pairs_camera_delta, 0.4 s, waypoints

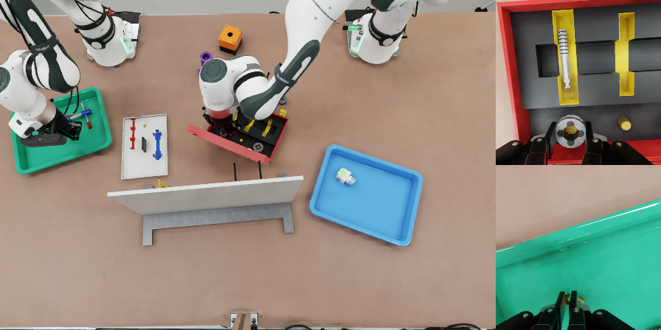R -616 -101 1111, 2 32 95, -100 8 -1, 10. L -84 -118 1115, 1 34 94, 89 43 -17, 36. Camera 1043, -1 -33 -94

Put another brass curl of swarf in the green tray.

R: position x=-12 y=+10 z=+10 rotation rx=-0.4 ry=-0.6 rz=-1.1 grip=-10 | L: position x=+0 y=-2 z=+3 rotation rx=+0.9 ry=-2.7 rz=-7.6 grip=-36
